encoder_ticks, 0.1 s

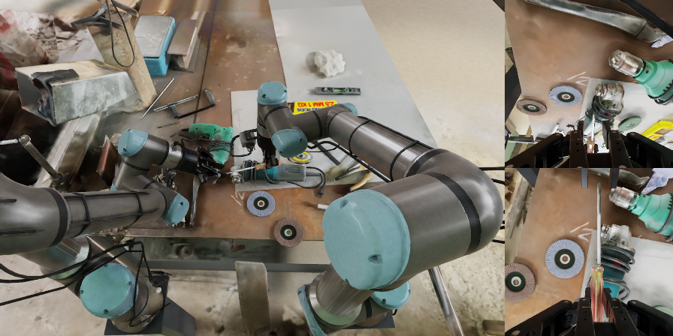R joints 106 -87 117 -120 -90 -267, 408 -72 141, 0 0 -100, 97 23 0, 20. L joints 56 -90 144 -181 -119 34, 373 83 152, 16 -69 -71, 98 22 0, 30. Camera -160 -17 969, 55 0 -83, -2 -100 -1
3257,1059,3374,688,1024,-987,20,2687,1026,3689,-6,690,2432,30

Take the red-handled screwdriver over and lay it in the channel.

3257,1059,3374,688,1024,-987,0,2663,1077,3688,-65,704,2411,30
